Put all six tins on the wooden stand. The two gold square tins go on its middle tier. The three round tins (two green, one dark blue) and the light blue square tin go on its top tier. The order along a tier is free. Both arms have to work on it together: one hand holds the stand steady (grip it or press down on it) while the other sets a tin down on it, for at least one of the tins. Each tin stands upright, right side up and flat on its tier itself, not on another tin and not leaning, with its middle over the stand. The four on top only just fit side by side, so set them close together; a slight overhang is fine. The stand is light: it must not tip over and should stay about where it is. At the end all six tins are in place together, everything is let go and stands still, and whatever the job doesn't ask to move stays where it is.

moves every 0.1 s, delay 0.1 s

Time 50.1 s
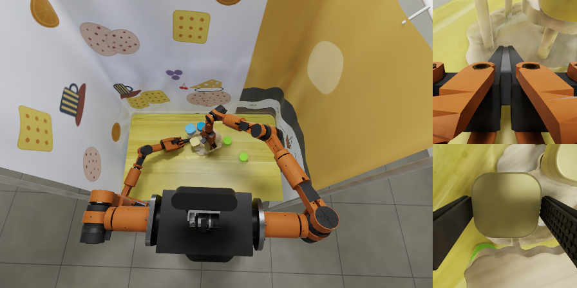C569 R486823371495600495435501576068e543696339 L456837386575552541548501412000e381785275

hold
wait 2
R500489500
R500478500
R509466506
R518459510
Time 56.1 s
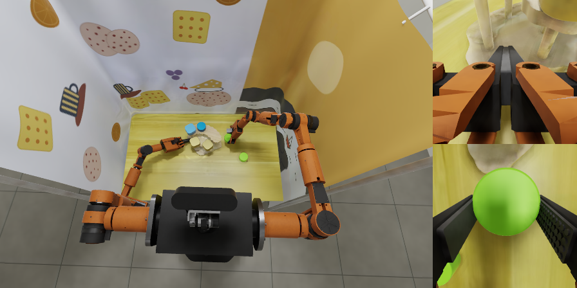C569 R520824384475597501506501600054e568683344 L456837386575552541548501412000e381785275

R489452507501511500490
R476459509501511500490
R475472507500506500490
R479481506500502500490
R489491503
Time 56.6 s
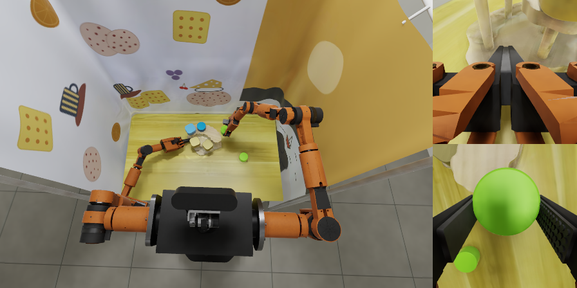C569 R512804388475597505523501597054e563666340 L456837386575552541548501412000e381785275

R497497501
hold
hold
R495498500e497499499
R483494501500503500490e491500497
R472490503500506500490e484500496
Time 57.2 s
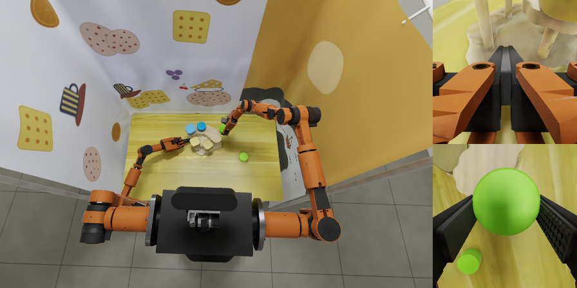C569 R509802389475597506525501597054e560665339 L456837386575552541548501412000e381785275

R466487503500506500490e481501494
R468488501500505500490e482501494
R478492500500503500490e488500496
R491497500e495500498
hold
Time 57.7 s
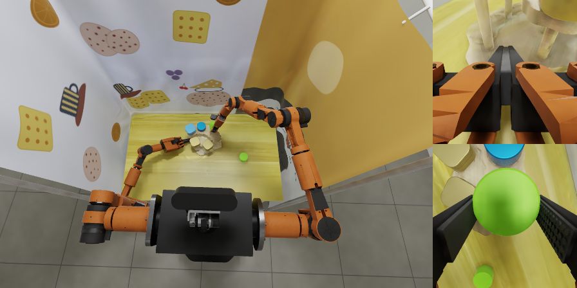C569 R496796391475597508534501594054e553665337 L456837386575552541548501412000e381785275

hold
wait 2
R502504498
R503509497
R502511499
R500511500
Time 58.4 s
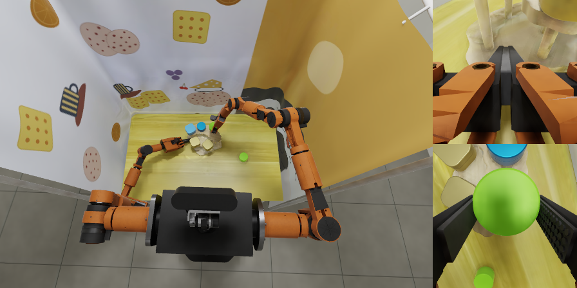C569 R495799390475597508534501594054e552666338 L456837386575552541548501412000e381785275

R498511500
R496510501
R495510501
R495511501
R495511501e502513504
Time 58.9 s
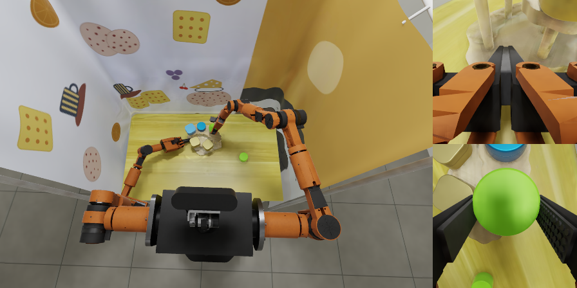C569 R495804390475597508534501594054e552672339 L456837386575552541548501412000e381785275

R495511501e503513504
R495510502
R496510501
R496508501
R497507501
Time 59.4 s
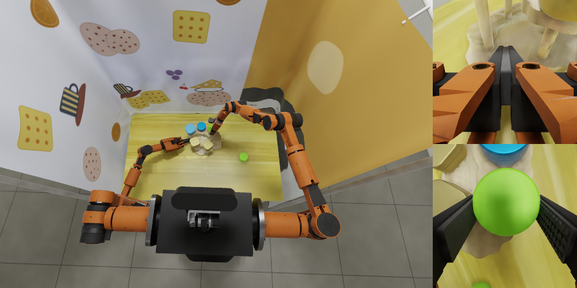C569 R492809392475597508534501594054e551678340 L456837386575552541548501412000e381785275

R498504500501500500520
R499501499501500500520
R500500500500500500518
R500500501500500500507
hold
